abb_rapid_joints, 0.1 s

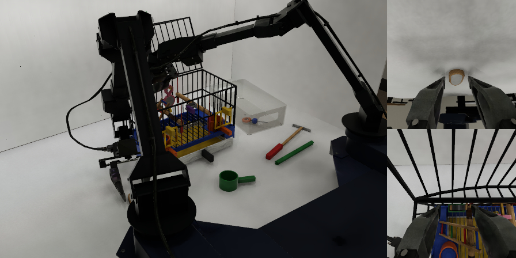R joints 43 40 -21 -36 47 61, 504 69 161, 62 1 -78, 3 -100 2, 58. L joints -13 36 20 0 69 0, 263 233 20, -56 14 -82, -25 -97 0, 44. Camera -485 553 668, 72 -48 -50, -56 -83 0
T_ROB_R: MoveAbsJ [42.9,40.3,-21.0,-36.3,47.3,60.8], vmax, fine, tool0;
T_ROB_R: g_MoveTo 58.4;
T_ROB_L: MoveAbsJ [-13.3,36.4,20.1,0.3,68.9,0.3], vmax, fine, tool0;
T_ROB_L: g_MoveTo 43.9;

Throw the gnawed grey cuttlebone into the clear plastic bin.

T_ROB_R: MoveAbsJ [42.6,40.2,-21.2,-36.3,47.4,60.7], vmax, fine, tool0;
T_ROB_R: g_MoveTo 59.4;
T_ROB_L: MoveAbsJ [-13.2,36.8,21.0,0.3,67.3,0.4], vmax, fine, tool0;
